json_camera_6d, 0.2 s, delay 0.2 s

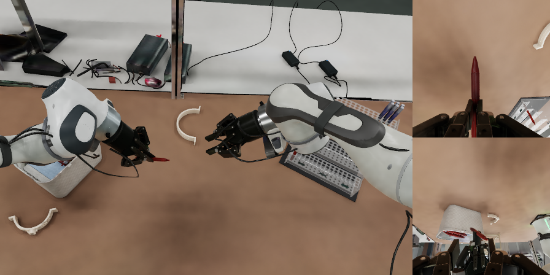R 12 22 922, -82 38 44, 6 81 -58, 43. L -172 61 966, 49 48 72, 29 -87 39, 8. Camera 1097, 9 -57 -82
{"right": {"position": [0.012, 0.022, 0.922], "rotation": [0.573, 0.446, 0.688, 0.063, 0.813, -0.579], "gripper": 0.043}, "left": {"position": [-0.172, 0.061, 0.966], "rotation": [-0.820, -0.017, 0.573, 0.289, -0.875, 0.388], "gripper": 0.008}}

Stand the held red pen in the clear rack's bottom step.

{"right": {"position": [-0.020, 0.034, 0.932], "rotation": [0.573, 0.435, 0.695, 0.060, 0.823, -0.565], "gripper": 0.044}, "left": {"position": [-0.125, 0.058, 0.965], "rotation": [-0.832, 0.296, 0.469, 0.001, -0.845, 0.535], "gripper": 0.000}}
